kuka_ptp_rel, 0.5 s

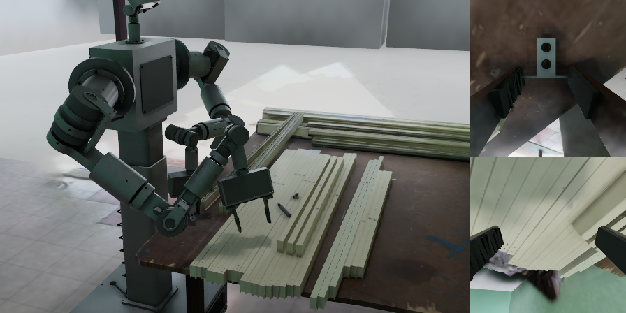R joints 143 -77 -115 -91 11 130 -95, 487 -254 136, 28 -11 -96, 78 61 16, 94. L joints 35 114 3 -64 -63 97 -58, 176 -65 38, -7 7 -100, -76 -65 1, 47. Camera 942 -1676 909, -32 88 -34, 94 34 0

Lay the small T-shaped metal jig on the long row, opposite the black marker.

L: PTP_REL {A1 -5.05, A2 -7.87, A3 -7.64, A4 -13.56, A5 -3.21, A6 8.93, A7 -2.31}
L: GRIP(35.5)
